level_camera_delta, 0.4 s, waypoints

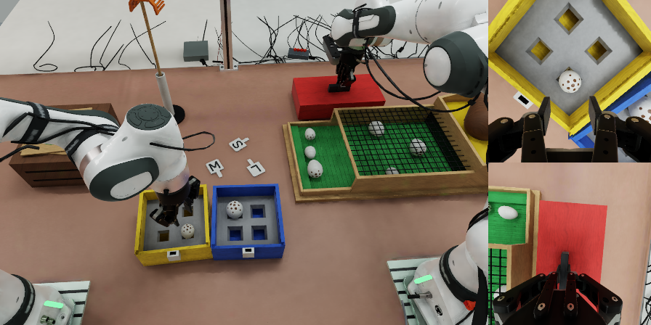R 355 766 930, -7 100 -2, -11 1 99, 17. L -160 710 367, 0 100 0, 62 0 78, 45. Camera 869, 0 80 60, 100 0 0

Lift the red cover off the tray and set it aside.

R501509505502500501483 L500500500500500500499
